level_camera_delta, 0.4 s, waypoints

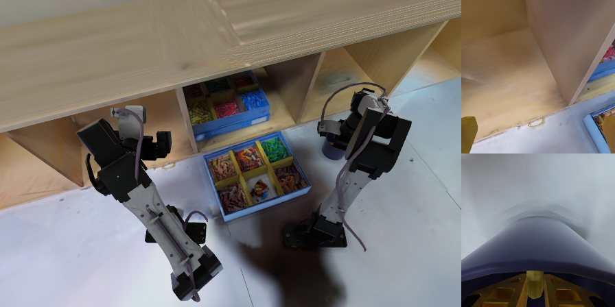R 394 819 508, -9 100 3, 26 0 97, 10. L -239 553 376, 0 55 84, 100 2 -1, 94. Camera 872, -1 87 50, 100 2 0

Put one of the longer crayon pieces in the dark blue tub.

R499513497497500500513 L500500500
